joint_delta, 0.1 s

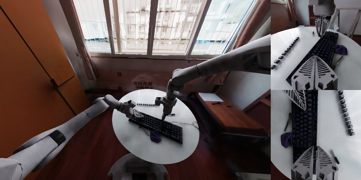R joints 65 -41 -139 -108 86 -54 11, 448 -218 54, 1 0 -100, 90 -43 1, 14. L joints 27 40 38 -100 -11 27 -59, 475 -38 45, 7 -77 -63, -100 -8 -1, 0. Base. Camera 51 26 633, 82 -1 -57, -1 -100 0

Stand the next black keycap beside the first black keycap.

R504499500499500499503491 L500500502500501508500500
